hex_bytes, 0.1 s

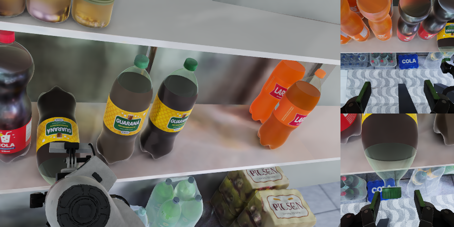R -44 664 402, -15 82 55, 96 -1 28, 57. L -306 318 255, -15 89 44, 94 -1 34, 85. Camera 718, 21 64 74, 95 -31 0

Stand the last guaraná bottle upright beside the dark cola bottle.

7FD7FE81B8008008005F8800800800800800800019
